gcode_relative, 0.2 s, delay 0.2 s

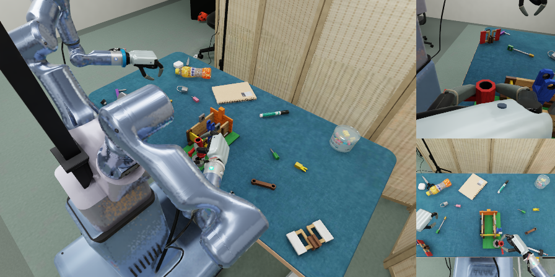R 261 -107 151, -10 95 -30, 99 14 10, 26, tips -6 72 133, -4 121 140, -12 86 85, -30 85 81, -49 91 78. L 382 280 185, 16 -32 -93, 92 -31 26, 19, tips -8 73 133, -6 117 140, 5 86 86, 23 87 81, 41 93 79. Camera -130 -521 780, 49 47 -73, 68 -73 0

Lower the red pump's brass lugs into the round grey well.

T1 G91 G1 X1.2 Y1.2 Z-9.3 A0.6 B0.7 C-0.6 S0.0
T2 G91 G1 X0.0 Y0.0 Z0.0 A0.0 B0.0 C0.0 S22.8
